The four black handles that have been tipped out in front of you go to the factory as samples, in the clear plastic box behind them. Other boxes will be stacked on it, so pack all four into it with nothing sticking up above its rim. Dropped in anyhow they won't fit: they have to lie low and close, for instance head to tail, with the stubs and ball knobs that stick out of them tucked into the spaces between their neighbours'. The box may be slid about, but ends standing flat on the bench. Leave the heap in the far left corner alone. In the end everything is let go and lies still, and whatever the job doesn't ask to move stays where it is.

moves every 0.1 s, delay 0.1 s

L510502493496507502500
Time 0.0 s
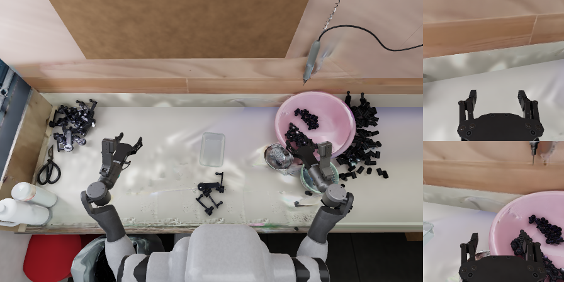C567 R589733347473526592596502528072e588757221 L423733349522527594597501477072e426756222

L519504487492514503500
L521505484491516505494
L519505484492516506494
L520506484492517507492
L521506484491517507500
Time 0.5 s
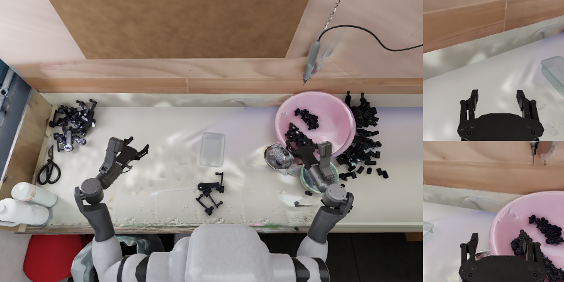C567 R589733347473526592596502528072e588757221 L434735342544542579587503450065e413749222

L522506483492516507494
L521505484493516508500
L522506484493517508495e467468506
L521505484494517509500e466464508
L520507484494517510495
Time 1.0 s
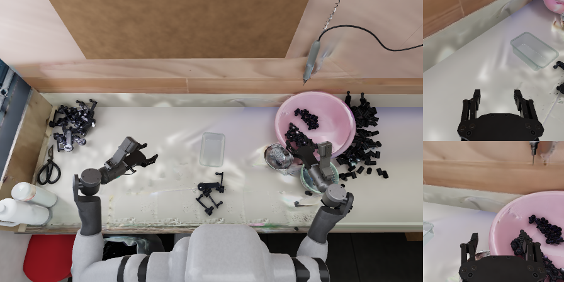C567 R589733347473526592596502528072e588757221 L446737333558557558567505426058e397736225

L521507483494517509500
L522505484496517509494
L522504484497517510500e477458516
L521504484497517510494e478453518
L518507485497517512500
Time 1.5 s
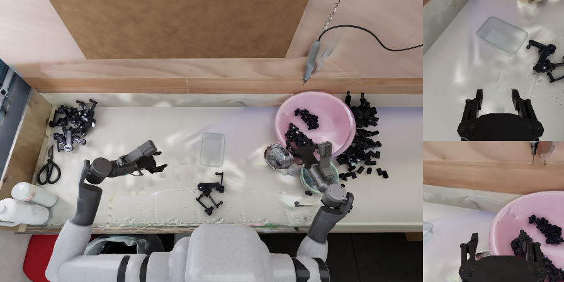C567 R589733347473526592596502528072e588757221 L456740325562569536544507410050e387721232

L520506485498517511495
L520504485499517511500
L521504485500517510495e501487527
L523504485501517510500e503491528
L521505485502517511494
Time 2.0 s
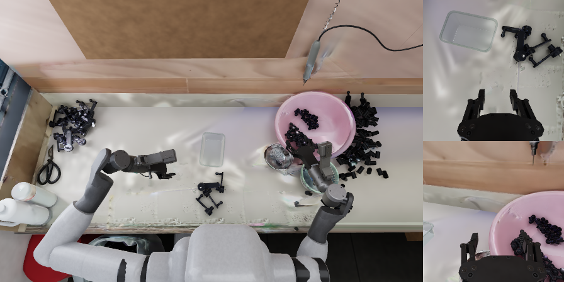C567 R589733347473526592596502528072e588757221 L466744317556582516513510401043e384710244

L524504485502517509500
L524505485502517509494
L523506485503518509500e505479529
L521507485504518510495
L520508486504517510500
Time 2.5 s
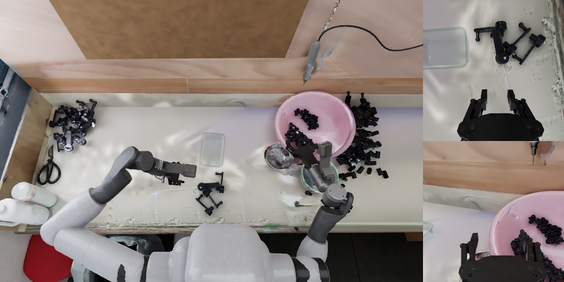C567 R589733347473526592596502528072e588757221 L478748308542591503479513403034e389705259

L522508485504518509495
L521508485505518509500
L521509485506518509494
L520510485507517508500
L520510484507517508494
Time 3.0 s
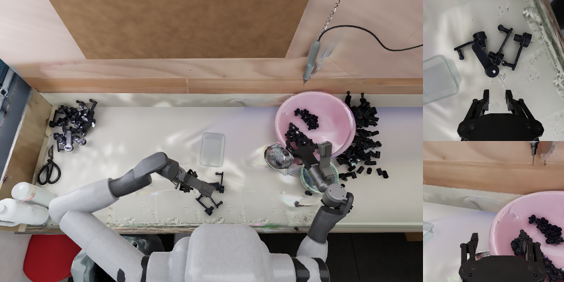C567 R589733347473526592596502528072e588757221 L488753301528596502449517416027e396698273

L521511483507518508500e521484526
L519510486507517506495
L515509489506514505500
L512508490505511504500
L507504493502506502500e510481510
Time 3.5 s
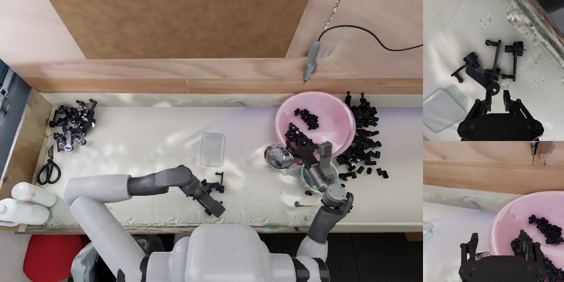C567 R589733347473526592596502528072e588757221 L496757296519598506429519432021e404693282

L505503495502505502500e508477507
L504503500504505503500
L506504496503506502500
L506504496503505501500
L506504496503505501500e510480506
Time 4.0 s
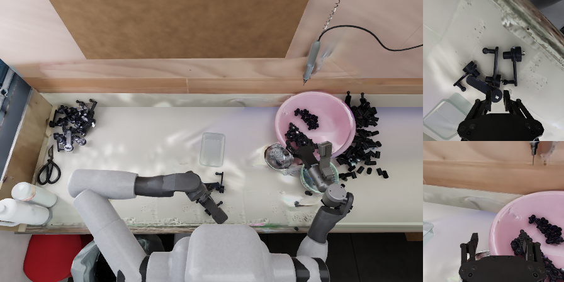C567 R589733347473526592596502528072e588757221 L500759293517598509422519440021e409687287

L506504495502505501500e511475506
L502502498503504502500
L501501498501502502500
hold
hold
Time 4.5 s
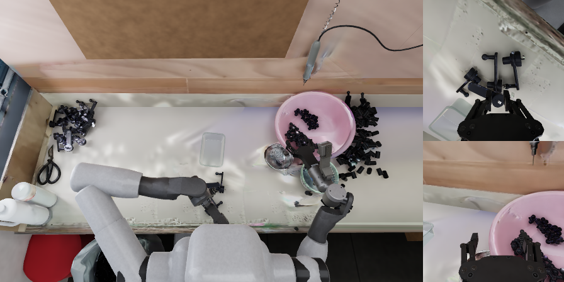C567 R589733347473526592596502528072e588757221 L502760291516598511418519446021e413682289

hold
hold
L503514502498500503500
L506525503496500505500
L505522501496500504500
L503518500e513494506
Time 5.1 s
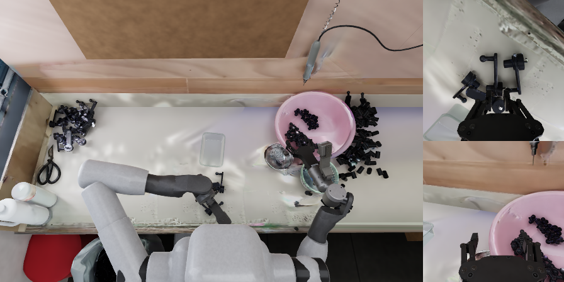C567 R589733347473526592596502528072e588757221 L503766292511599508418514445021e417683292

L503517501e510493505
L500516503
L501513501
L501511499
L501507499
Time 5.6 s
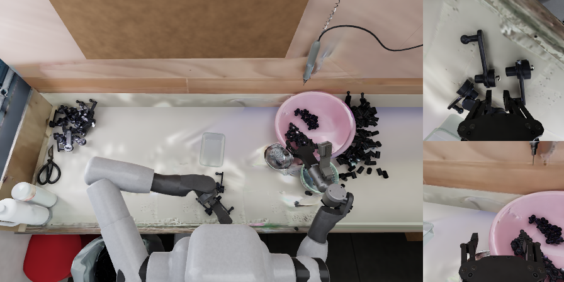C567 R589733347473526592596502528072e588757221 L504773293511599507417513445020e421683294

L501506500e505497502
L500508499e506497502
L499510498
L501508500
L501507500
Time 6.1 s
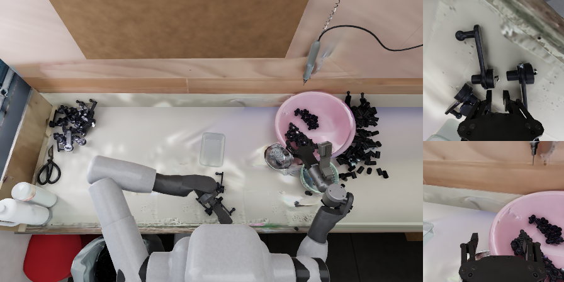C567 R589733347473526592596502528072e588757221 L504776293511599507417513445019e422683294

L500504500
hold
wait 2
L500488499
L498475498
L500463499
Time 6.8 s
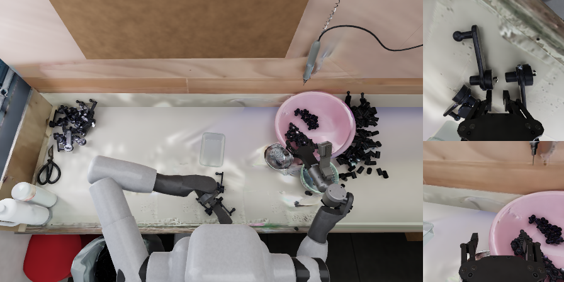C567 R589733347473526592596502528072e588757221 L504775292510599506417512445019e423682294

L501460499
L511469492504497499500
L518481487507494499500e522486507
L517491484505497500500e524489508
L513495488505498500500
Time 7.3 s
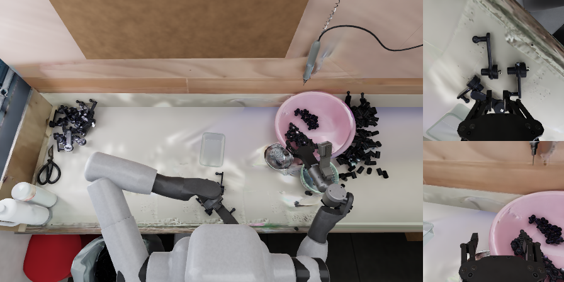C567 R589733347473526592596502528072e588757221 L508761288510599512421515441019e426675295

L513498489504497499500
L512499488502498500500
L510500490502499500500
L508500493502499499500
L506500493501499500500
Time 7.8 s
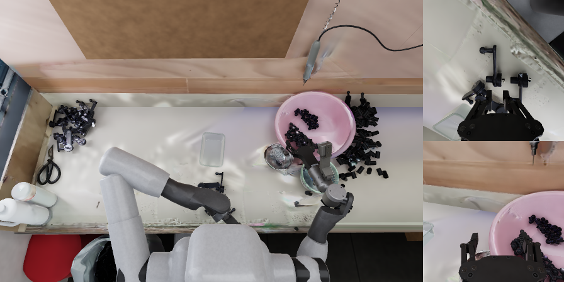C567 R589733347473526592596502528072e588757221 L513761284510598518424519438019e435675298

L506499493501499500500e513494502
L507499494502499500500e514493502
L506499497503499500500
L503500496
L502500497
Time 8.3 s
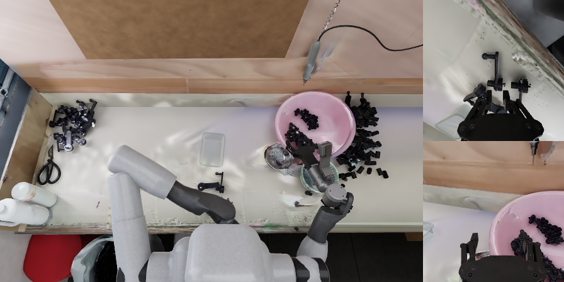C567 R589733347473526592596502528072e588757221 L516761282509597521425521437019e440674299

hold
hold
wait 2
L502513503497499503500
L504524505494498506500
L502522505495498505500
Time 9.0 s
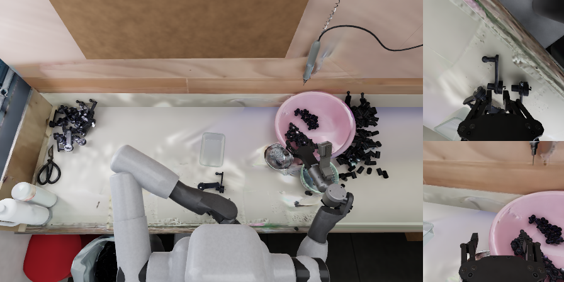C567 R589733347473526592596502528072e588757221 L517764282507598519425518436019e442675299

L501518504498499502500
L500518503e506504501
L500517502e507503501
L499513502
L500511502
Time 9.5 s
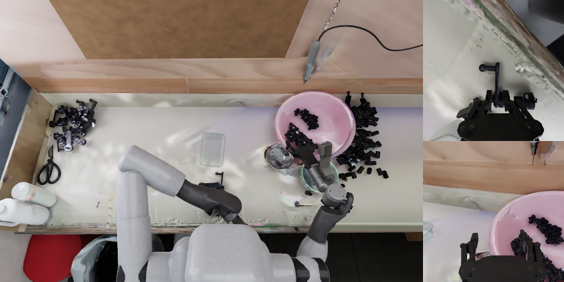C567 R589733347473526592596502528072e588757221 L518772283504599516425513435019e446678300

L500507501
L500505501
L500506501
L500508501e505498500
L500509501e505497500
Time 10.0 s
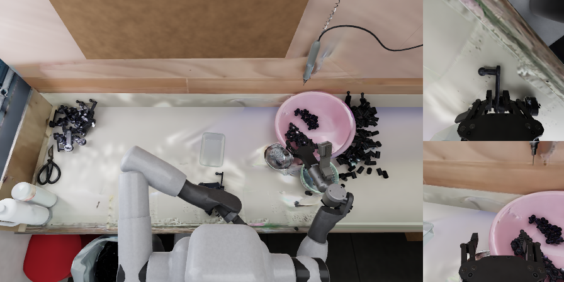C567 R589733347473526592596502528072e588757221 L518777283504599515425513435019e447680300

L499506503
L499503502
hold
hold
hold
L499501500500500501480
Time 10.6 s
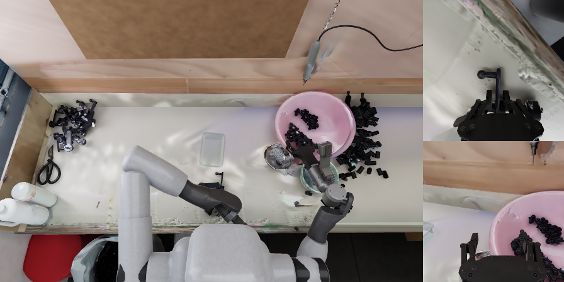C567 R589733347473526592596502528072e588757221 L518778284504599516425513435019e448680300

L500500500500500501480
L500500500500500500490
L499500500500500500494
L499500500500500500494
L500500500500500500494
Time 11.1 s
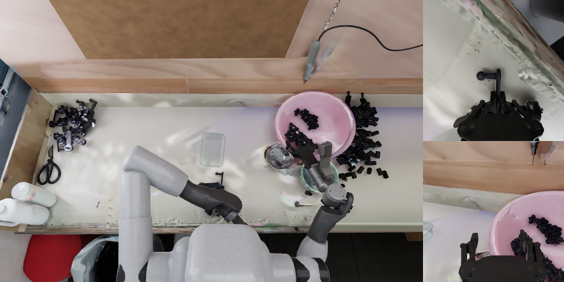C567 R589733347473526592596502528072e588757221 L518778284503599516425513435006e448679300

L500487500
L500474500
L501458504500502500494
L501451506500504500494
L499463522501505500494
L496481533501506500494
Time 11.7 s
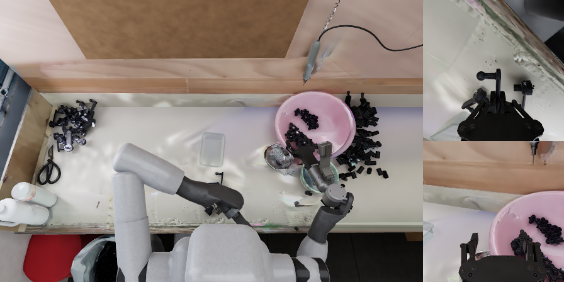C567 R589733347473526592596502528072e588757221 L517763285503599513422511438006e445668298

L494491534500503501494
L493496533500503501494
L494499536500504501494
L492501539500503502494
L494501528
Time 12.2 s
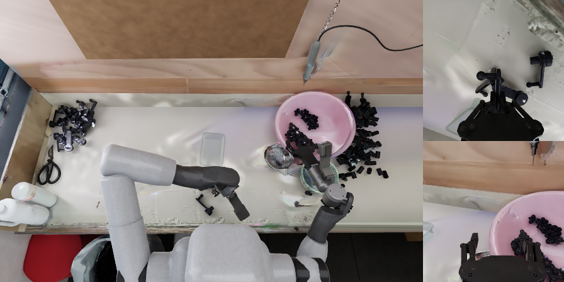C567 R589733347473526592596502528072e588757221 L515759301503599513417509445006e440661295

L494501527500502501494
L494501531499504501494
L492501539499503501494
L494501527
L494501527500502501494e505496499
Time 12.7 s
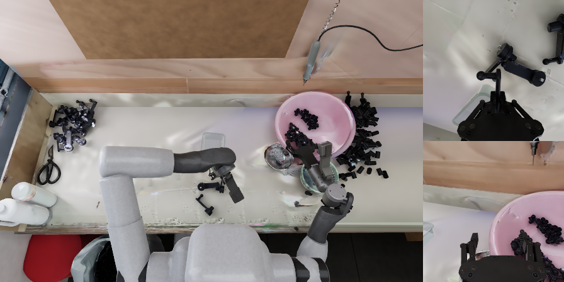C567 R589733347473526592596502528072e588757221 L512760317502599512414507450006e439662294

L494502531499504501494e507496500
L493501539500504501494
L495501527
L495502526500502501494
L494502530499504502494
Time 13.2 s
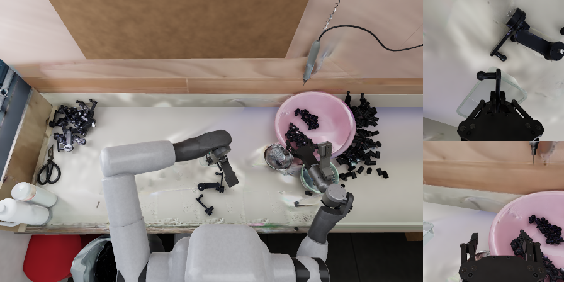C567 R589733347473526592596502528072e588757221 L509760331501599511411506455006e441662295

L493502536500504502494
L496502526e512501502
L496502521500502501494e511500501
L496500520500503501494
L496500520
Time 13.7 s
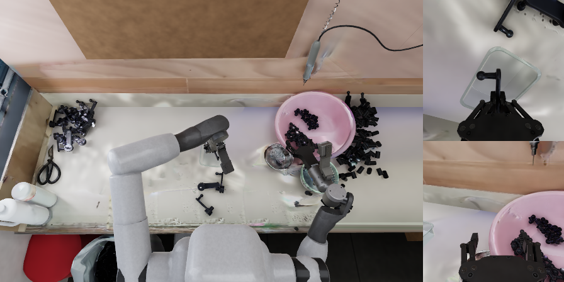C567 R589733347473526592596502528072e588757221 L507760346500599510408504461006e446664296

L498502515500501501494
L498502512500502501494
L499502509
L498501508
L499501507499501500494
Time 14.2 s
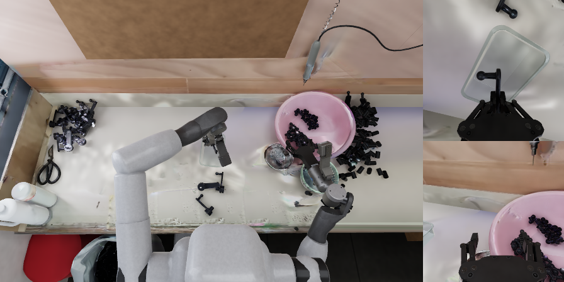C567 R589733347473526592596502528072e588757221 L506761351499599510407503463006e448666297

L499501507e508500500
L499501507500501501494e508499500
L499500506
L500500503
hold
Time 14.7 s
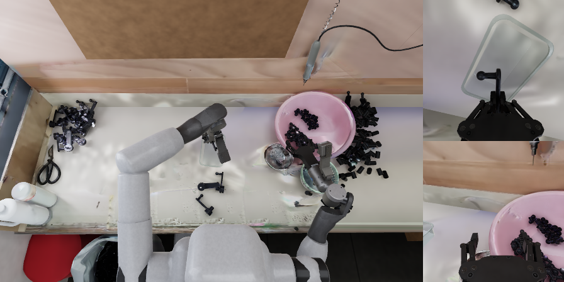C567 R589733347473526592596502528072e588757221 L505761354499600510407502464006e451668298

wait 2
L499513498499500503494
L498523497498500505494
L499523496497501505494
L499518498
L500516500
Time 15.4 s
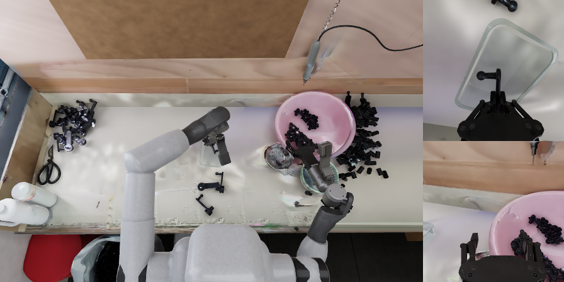C567 R589733347473526592596502528072e588757221 L505768353493600507406496465006e455671299

L500515499
L501512499
L500509500
L500506500e497509502
L500506500e497509502
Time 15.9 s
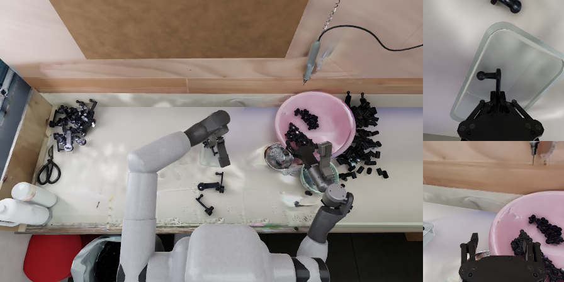C567 R589733347473526592596502528072e588757221 L504774353492599507406495466006e456675300

L502507499
L501507501
L500506501
L501503500500499500514
L500501500500499500513
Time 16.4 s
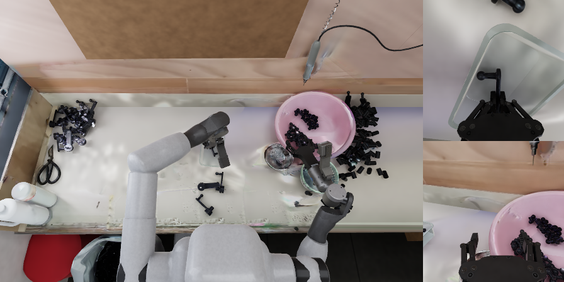C567 R589733347473526592596502528072e588757221 L504777353493599507406496465007e455678300

L501500500500500500510
hold
hold
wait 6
L501489499
L501478498
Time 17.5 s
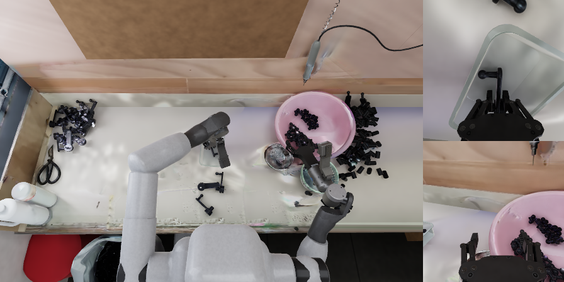C567 R589733347473526592596502528072e588757221 L505777353492599507406495465018e455677300

L502463497501499499500
L501455495
L501467488501490497506
L500484481501483496506
L497495475501481495506
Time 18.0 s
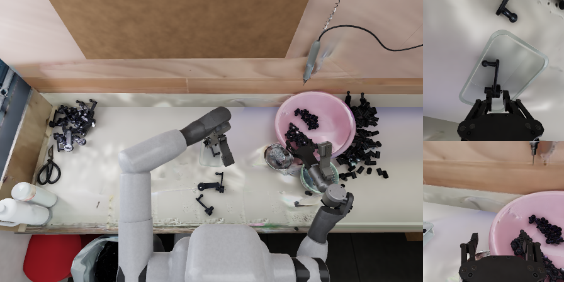C567 R589733347473526592596502528072e588757221 L505762349494600507410498456021e450668298

L498496473502481495500
L497496473502481495500e480483491
L498497472502482495500e482485491
L495497474503482497505
L496497472503481496505
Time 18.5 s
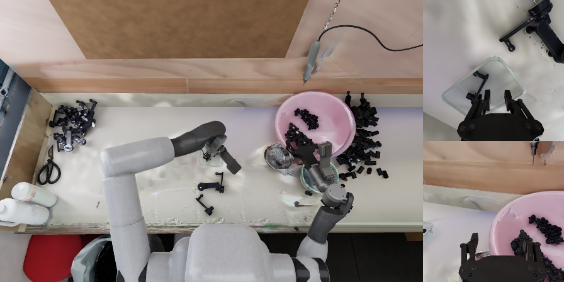C567 R589733347473526592596502528072e588757221 L505761335501600509432507427026e440661295

L498497472503481496506
L498497472503482496500
L499497472504482496500
L499498471504481496500
L499499470504482497505
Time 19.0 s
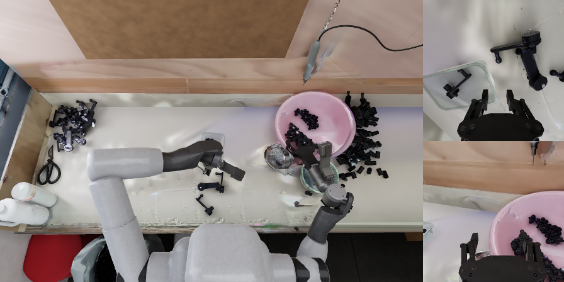C567 R589733347473526592596502528072e588757221 L503760321503598518466517408032e431662293

L499499470504482497505
L500499472503483497506
L498498478504487499500
L496497485505488500500e509480496
L496498491503493500500e508481495
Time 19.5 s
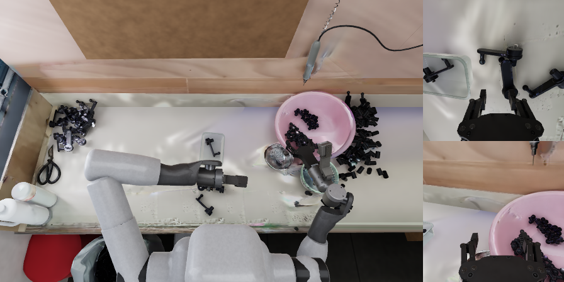C567 R589733347473526592596502528072e588757221 L503760309502597523492523403039e429664293

L498498495503496500500
L498498494502495500500
L499499492502495501500e516474492
L499499494502495500500e520469489
L497497496503495501500
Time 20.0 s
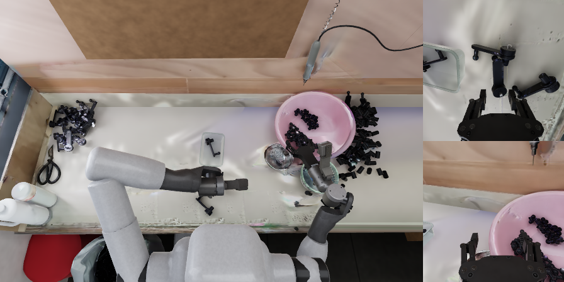C567 R589733347473526592596502528072e588757221 L503760304500597525503525403039e434655290

L496498495503495501500
L498499495502496500500
L498499497e509487493
Le507490494
L498499502
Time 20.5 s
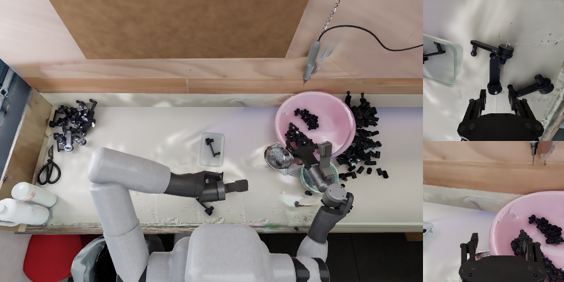C567 R589733347473526592596502528072e588757221 L502759302498596527510527404039e440648287

hold
hold
hold
L501510500508499501500
L503521501517499502500
L500526500513500504500
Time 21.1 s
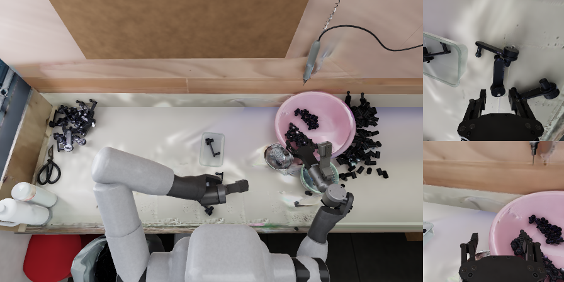C567 R589733347473526592596502528072e588757221 L503761304498593536512536408039e443647287

L498524502505500503500e514525517
L498519506503500501500e498530519
L500517502501499500500
L500509501
L500507502e492518509
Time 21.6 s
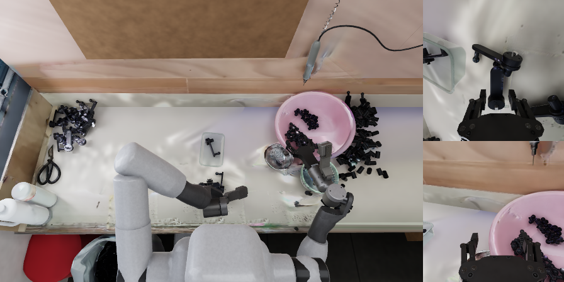C567 R589733347473526592596502528072e588757221 L503771305495589545510546412039e452656293

L500507504e488522510
L500509502
L500507503
L499507503
L499507503e491518506
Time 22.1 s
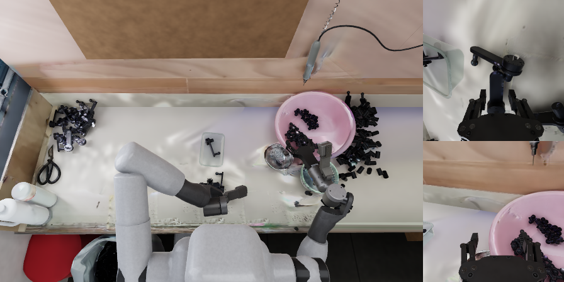C567 R589733347473526592596502528072e588757221 L503774307495589546510546412039e449662296

L499505503e489519506
L501504500
hold
hold
hold
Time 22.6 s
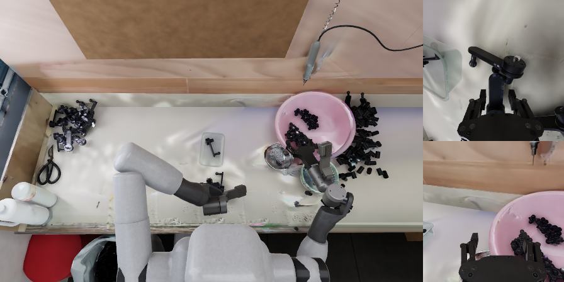C567 R589733347473526592596502528072e588757221 L502775307494589545510546412039e447666297

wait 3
L500500500501500500460
L500500500501500500460
L500500499500501500473
L500500499499501500478
L499500499500500500478
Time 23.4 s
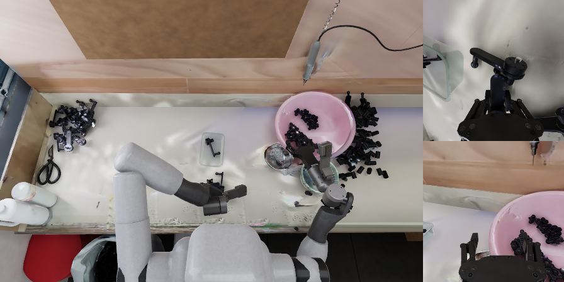C567 R589733347473526592596502528072e588757221 L503775308495589546510547412023e447666297

L499500500500499500478
L499488500
L500476500
L502466503500506499490
L502464503499510499490
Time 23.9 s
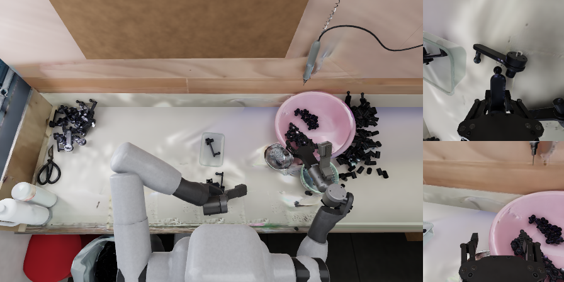C567 R589733347473526592596502528072e588757221 L502770307495589545509545411023e444663296

L501470504499514499490
L503476506498518500490
L501484507496518500490e469499490
L502488510496518500490e479486486
L500491516498519501490
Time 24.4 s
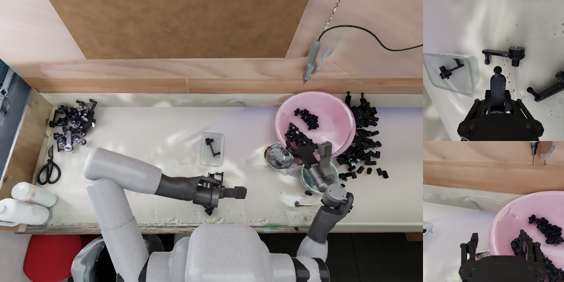C567 R589733347473526592596502528072e588757221 L504758309509592539479540411023e430659290

L500494521498519502490
L499497524498518502490e504474485
L500499526498517502490e506481490
L500500526498518503490
L502500526498518503490
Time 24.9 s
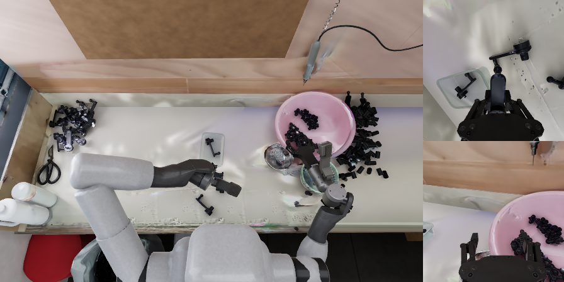C567 R589733347473526592596502528072e588757221 L506757318519594530450535421023e428650285

L502500526499518503490
L502500526499518503490e500511508
L502501526499518503490e498516510
L505501524498518502490
L505501524498518502490
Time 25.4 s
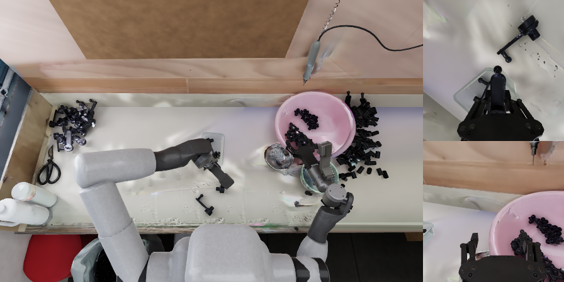C567 R589733347473526592596502528072e588757221 L507758329522596520424529442023e431652287

L504501525499518503490e507517512
L503502525499518503490e507520513
L506501523499518502490
L504500515500511501490
L503500514500509502490
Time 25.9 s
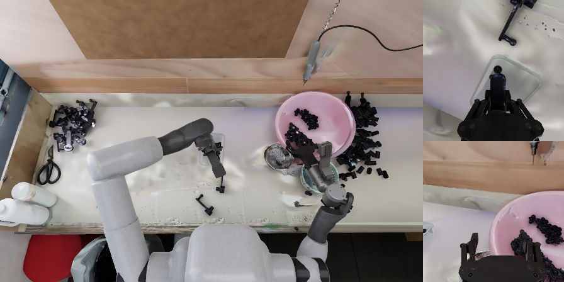C567 R589733347473526592596502528072e588757221 L509758341522597510408524470023e436659293

L503501514500512502490
L504500516500511502490e508515508
L503500509500506501490e502512506
L504500507500505500490
L503500507500506500490
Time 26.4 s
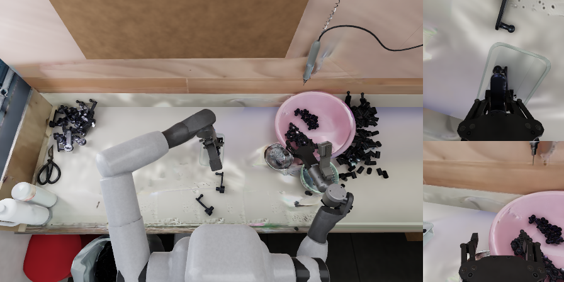C567 R589733347473526592596502528072e588757221 L510759346520598506403521484023e439663295

L502500509500506501490
L502500508500506501490
L503500508501506501490
L502500508501506501490
L502500504500504500490
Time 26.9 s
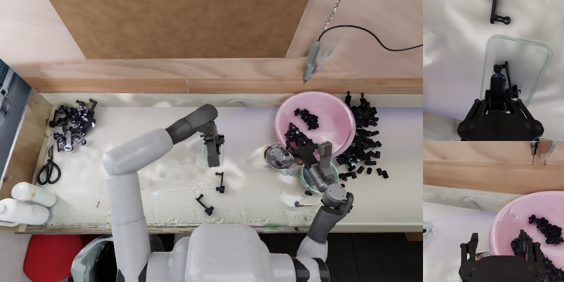C567 R589733347473526592596502528072e588757221 L510759349518598504402518496023e443666297

L502500502
hold
hold
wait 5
L500511501502500499490
L499520502504500499490
